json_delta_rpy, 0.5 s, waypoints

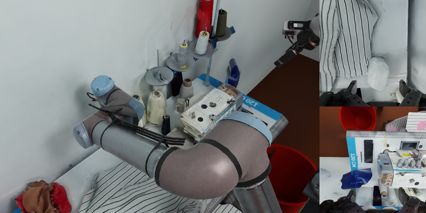R 369 -369 422, 47 -2 -88, -2 100 -3, 88. L 707 115 139, -3 -23 -97, 99 -10 0, 88. Camera 86 574 1038, 49 -52 -70, -72 -69 0

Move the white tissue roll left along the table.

{"left": {"position": {"x": 1.3, "y": -16.5, "z": -72.9}, "rotation": {"roll": 2.6, "pitch": -0.4, "yaw": -8.8}}}
